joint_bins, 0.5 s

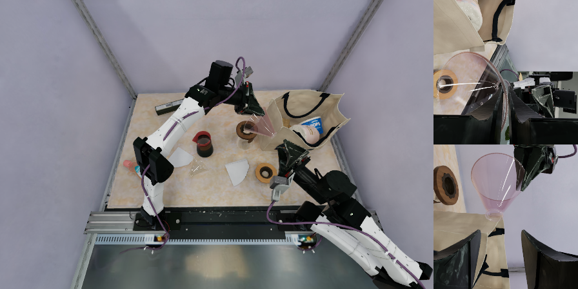R joints 44 13 29 -15 3 -81, 197 -183 297, 76 65 0, 11 -12 99, 50. L joints -38 116 123 -35 46 -45, 327 -118 334, 4 -95 -32, -38 -31 87, 6. Camera -106 20 854, 50 3 -87, 1 -100 -3

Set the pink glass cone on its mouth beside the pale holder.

117 132 127 134 117 128 146 128 122 107 144 128 125 0
